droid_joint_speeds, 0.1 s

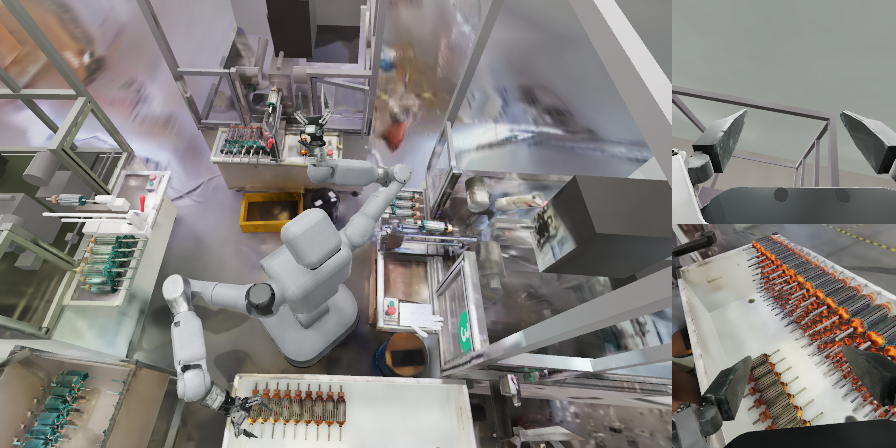R joints -137 52 112 122 56 -31 -49, 302 -451 490, 74 32 -59, 39 -92 -1, 88. L joints -6 15 -117 -130 48 25 74, -400 333 1068, -46 28 84, 71 69 16, 88. Camera 440 -235 1852, -39 32 -86, 63 78 0

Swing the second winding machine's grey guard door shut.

[0.00, 0.00, 0.00, 0.00, 0.00, 0.00, 0.00, 0.00, -0.05, 0.02, 0.01, 0.01, 0.34, 0.04, 0.05, 0.00]
